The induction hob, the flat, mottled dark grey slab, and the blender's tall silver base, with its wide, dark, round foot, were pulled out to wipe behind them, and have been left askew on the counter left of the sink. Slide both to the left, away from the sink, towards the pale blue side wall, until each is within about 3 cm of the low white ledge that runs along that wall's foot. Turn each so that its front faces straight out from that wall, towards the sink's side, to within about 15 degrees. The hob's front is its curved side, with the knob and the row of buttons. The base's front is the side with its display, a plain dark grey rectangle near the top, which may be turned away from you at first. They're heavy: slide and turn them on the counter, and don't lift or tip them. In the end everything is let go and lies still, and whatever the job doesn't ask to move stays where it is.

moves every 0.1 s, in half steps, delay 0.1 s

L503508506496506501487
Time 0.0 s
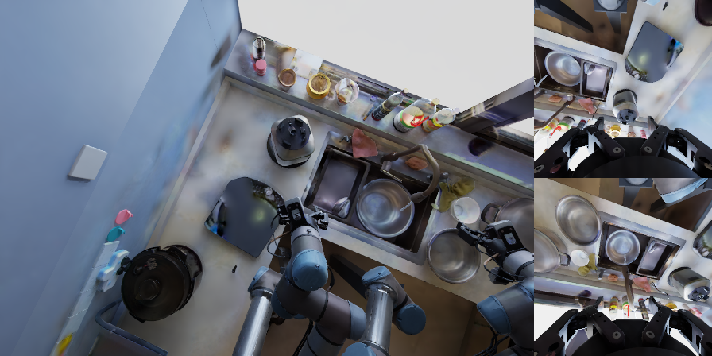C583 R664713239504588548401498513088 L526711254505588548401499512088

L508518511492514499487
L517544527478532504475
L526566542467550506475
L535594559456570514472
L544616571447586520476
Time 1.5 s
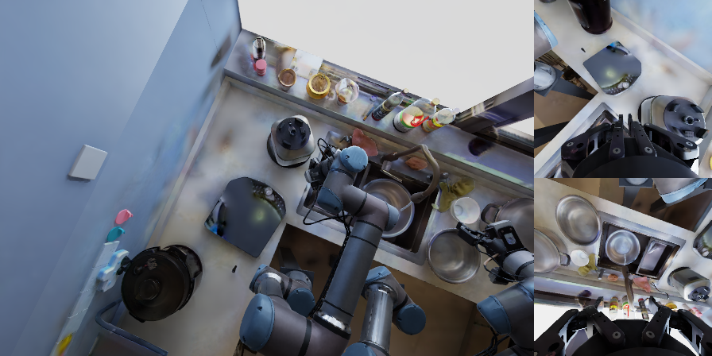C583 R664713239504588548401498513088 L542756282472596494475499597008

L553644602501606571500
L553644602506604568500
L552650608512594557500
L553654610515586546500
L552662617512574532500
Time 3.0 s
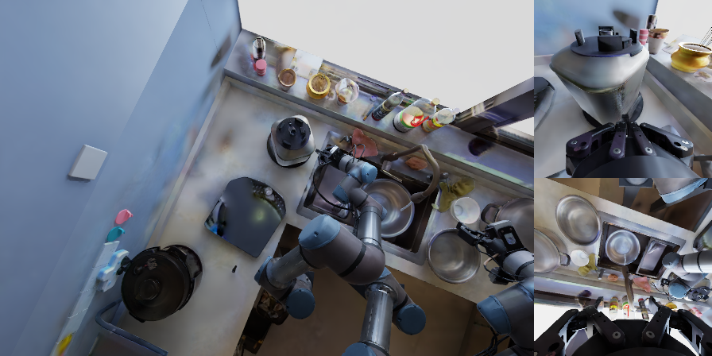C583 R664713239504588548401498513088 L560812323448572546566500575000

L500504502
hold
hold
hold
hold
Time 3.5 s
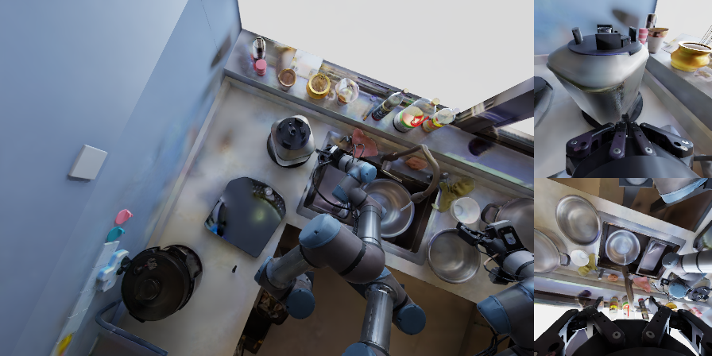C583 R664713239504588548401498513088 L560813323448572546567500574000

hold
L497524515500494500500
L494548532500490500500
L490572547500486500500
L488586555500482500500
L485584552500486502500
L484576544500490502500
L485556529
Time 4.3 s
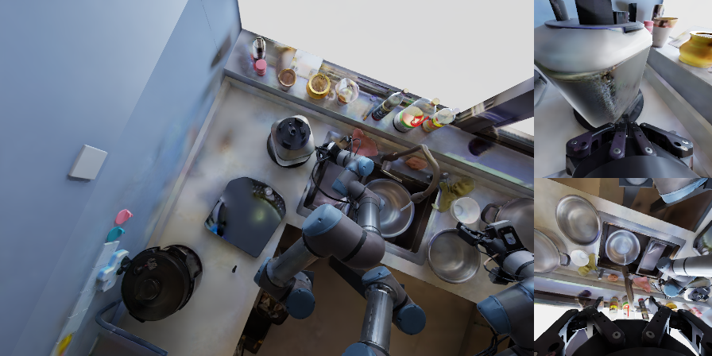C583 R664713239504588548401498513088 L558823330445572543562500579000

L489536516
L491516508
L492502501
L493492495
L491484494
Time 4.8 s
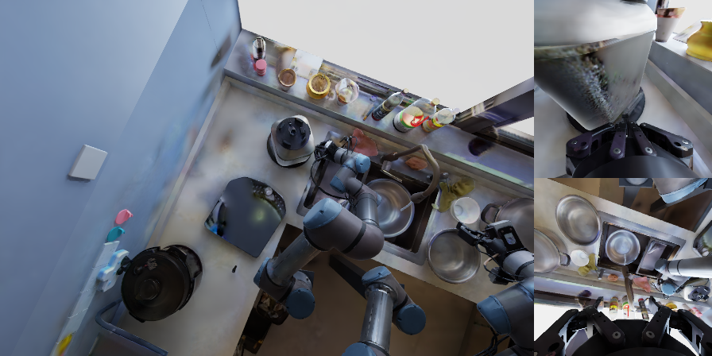C583 R664713239504588548401498513088 L557828332444572542560500580000

L488476488
L485468484
L480462479
L477456476500502500500
L473452474
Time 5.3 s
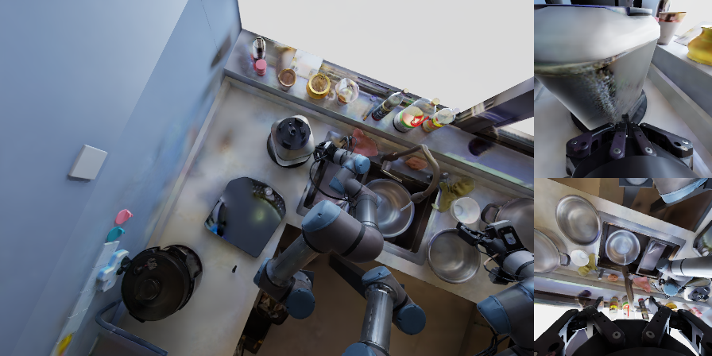C583 R664713239504588548401498513088 L555825330444572542560500580000

L471448473
L466444472500504500500
L464444470
L500500500500500500500
hold
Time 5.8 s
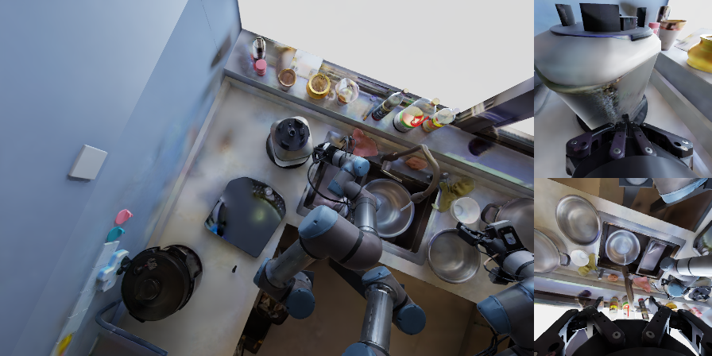C583 R664713239504588548401498513088 L553820327445572542561500579000

L508516511
L510518510
L509514506
L507508503
L504504501
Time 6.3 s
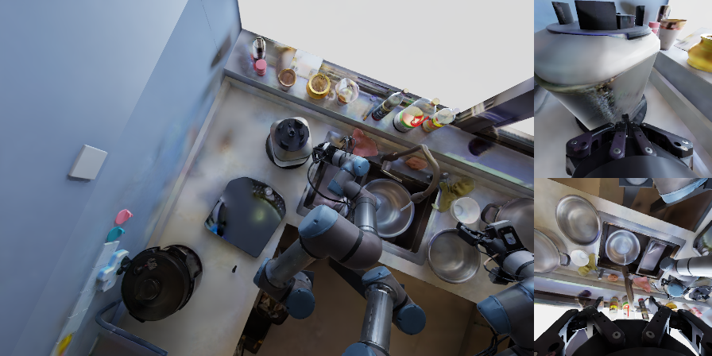C583 R664713239504588548401498513088 L553821328445572542561500579000

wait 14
L496496501
L494492501
L491486498
L489480496
L486476490
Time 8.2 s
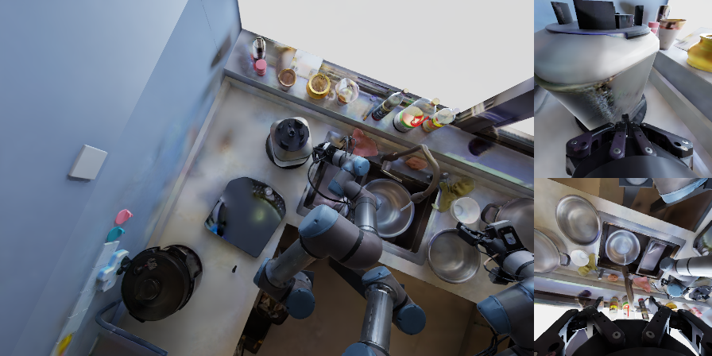C583 R664713239504588548401498513088 L553821328445572542561500579000

L483472487
L478466482500502500500
L474460478
L467454477
L465450476
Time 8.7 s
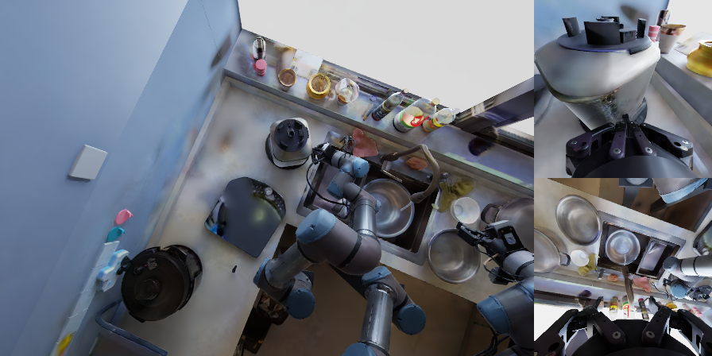C583 R664713239504588548401498513088 L551816326446572542561500579000

L463452478500502502500
L465454478
L500500500500500500500
hold
L510516508
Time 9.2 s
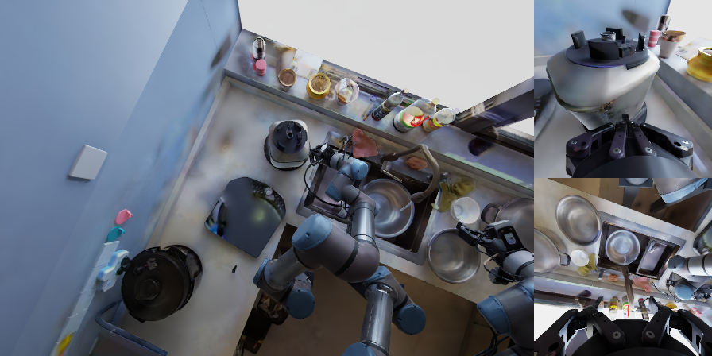C583 R664713239504588548401498513088 L549812324446572543562500578000

L510518508
L509514506
L507510505
L505506503
L504504501
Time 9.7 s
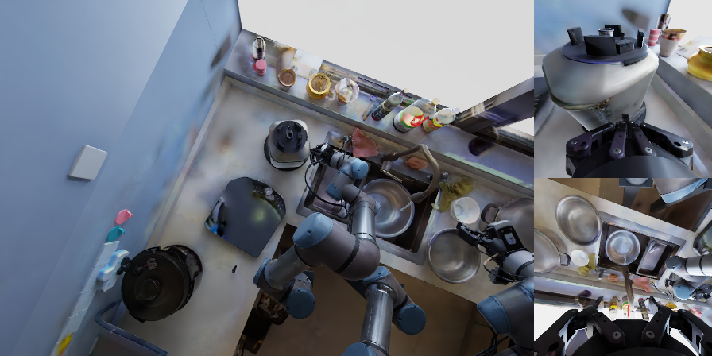C583 R664713239504588548401498513088 L549814325446572543562500579000

L502504502
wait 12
L498494500
L494490499
L491484498
L489480496
L484474491
L480472489500502502500
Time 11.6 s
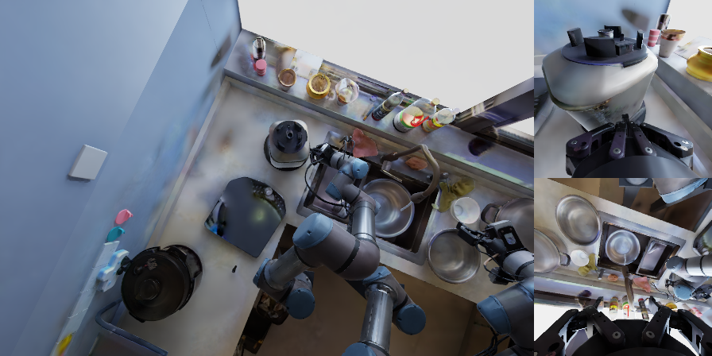C583 R664713239504588548401498513088 L549813325446572543562500579000

L477466486
L475464484
L473466485
L473468487
L482474491
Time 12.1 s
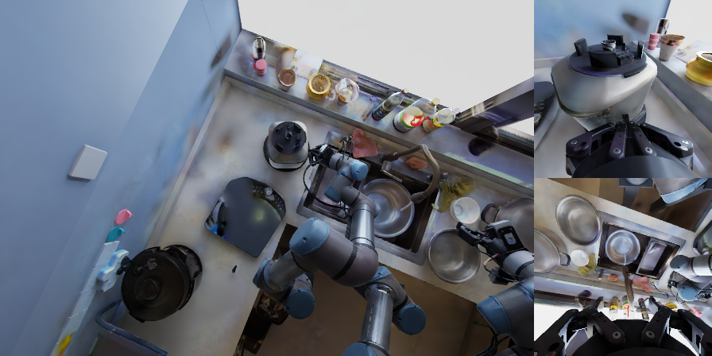C583 R664713239504588548401498513088 L547809323446572543563500578000

L500500500
hold
hold
L500504502
hold
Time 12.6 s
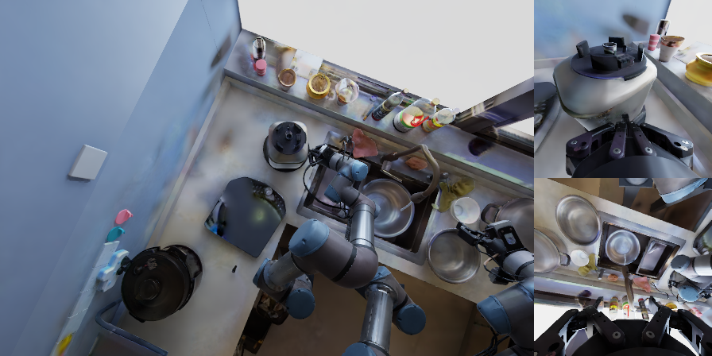C583 R664713239504588548401498513088 L547808322446572543563500578000

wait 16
L504508499
L510516500
L511546496500486498500
L513574494500470498500
L514596489500456498500
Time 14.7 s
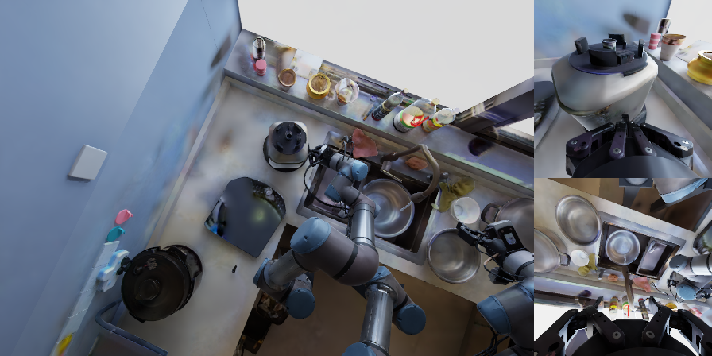C583 R664713239504588548401498513088 L548811323445572542561500579000

L512612486500446498500
L506600489500456498500
L501584492500470500500
L497558494500484500500
L495538497500492500500
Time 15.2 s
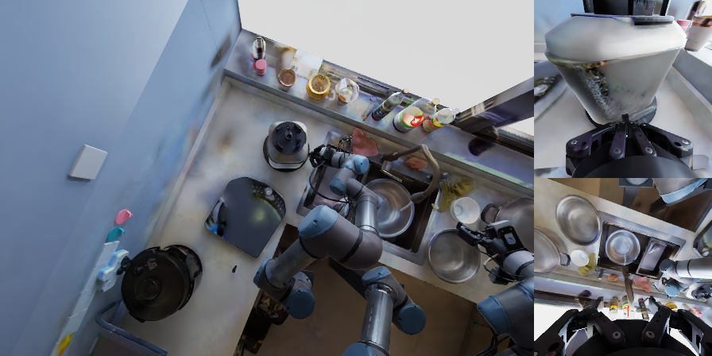C583 R664713239504588548401498513088 L549825321437572529543500590000

L495518497
L495504497
L493492497
L491484496
L486476492
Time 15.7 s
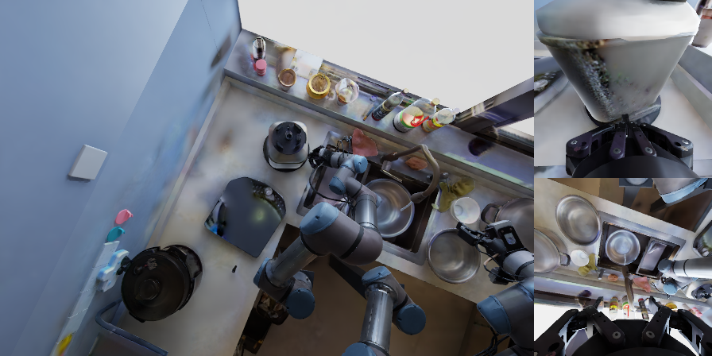C583 R664713239504588548401498513088 L548828321436572528540500591000

L484468489
L477462486500502498500
L473456485
L466450482500504500500
L462446482502504500500
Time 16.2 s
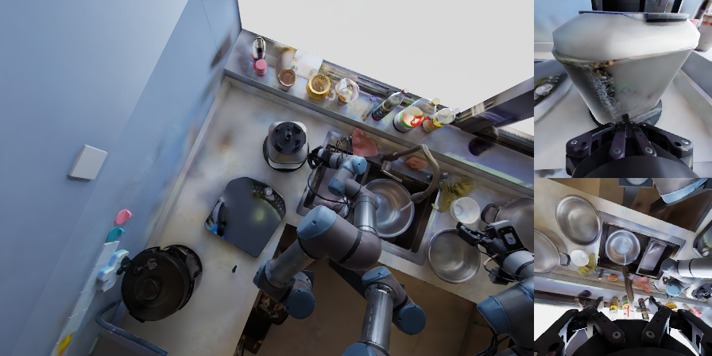C583 R664713239504588548401498513088 L546824319437572528541500591000

L460444481502506500500
L500500500500500500500
L500500500
L511516506
L511516506
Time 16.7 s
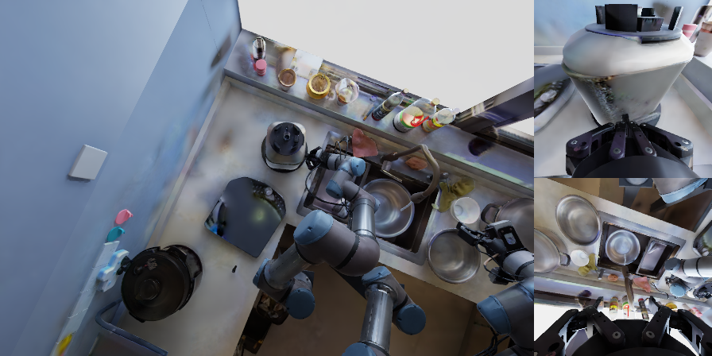C583 R664713239504588548401498513088 L543821318437572529542501591000

L511514504
L509508502
L506504501
L504502501
L504500501
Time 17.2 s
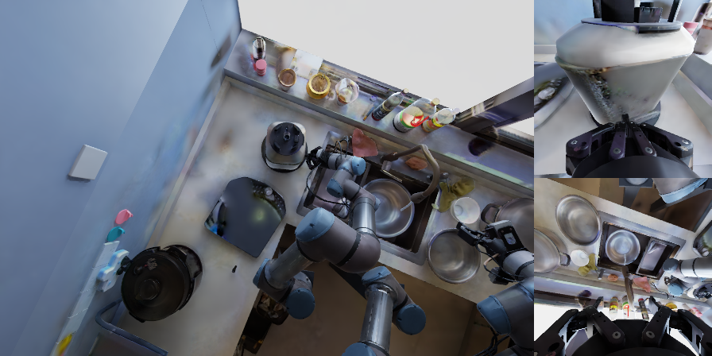C583 R664713239504588548401498513088 L544823318437572528541501591000

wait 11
L496496499
L494492499502500502500
L489486498
L487480496
L482474493
L480470489500502500500
L471462487
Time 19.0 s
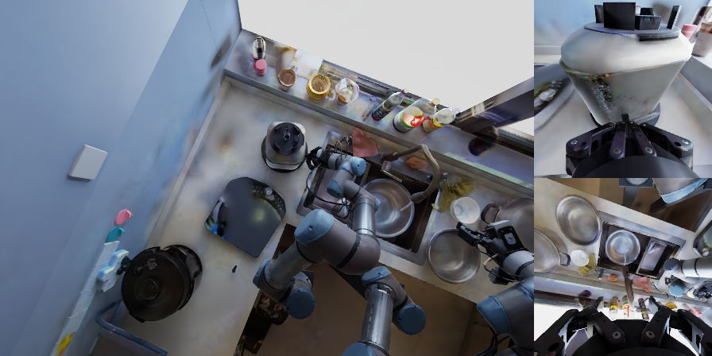C583 R664713239504588548401498513088 L544821318437572529542500591000

L467456486500504500500
L459450485
L454446484500504500500
L455448486
L500500500500500500500
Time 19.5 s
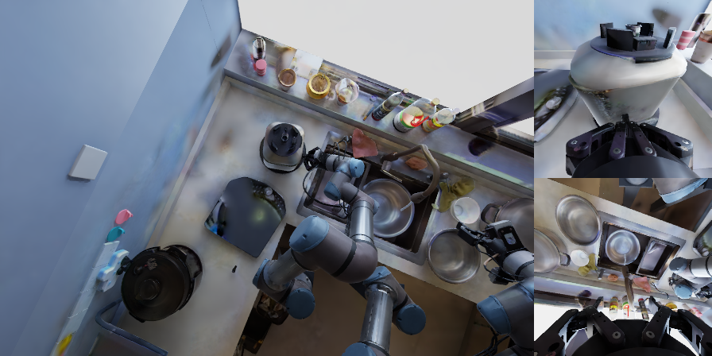C583 R664713239504588548401498513088 L540815316437572530543500590000

L500500500
L505508503
L507510503
L504508501
L504506501
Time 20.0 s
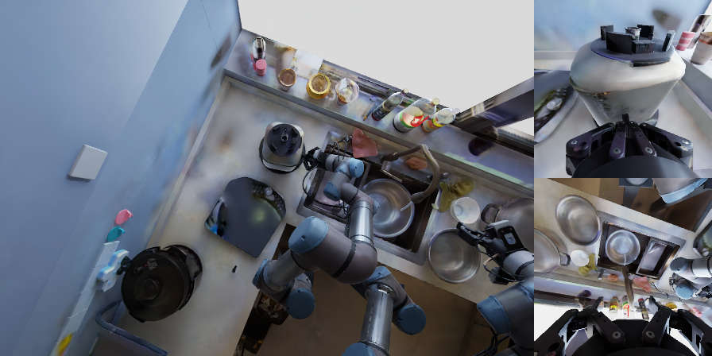C583 R664713239504588548401498513088 L540814316437572530543500590000

hold
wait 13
L496496501
L494492501
L492484499
L487480498
